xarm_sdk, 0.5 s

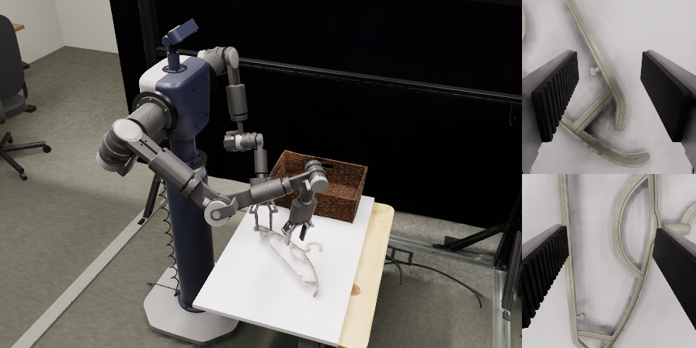R 527 -176 88, -16 1 -99, 65 76 -10, 57. L 393 -130 71, 25 -54 -81, -91 -41 0, 44. Camera 867 -1477 1297, -28 78 -56, 94 34 0
right.set_servo_cartesian([526.8, -175.8, 87.7, -174.4, -7.2, 138.7])
right.set_gripper_position(653)
left.set_servo_cartesian([393.0, -130.0, 71.0, -179.7, -36.2, -65.9])
left.set_gripper_position(498)

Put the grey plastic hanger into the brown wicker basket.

right.set_servo_cartesian([525.8, -175.1, 80.1, -174.5, -8.0, 139.2])
right.set_gripper_position(661)
left.set_servo_cartesian([393.5, -131.8, 58.2, -179.7, -36.3, -65.9])
left.set_gripper_position(0)
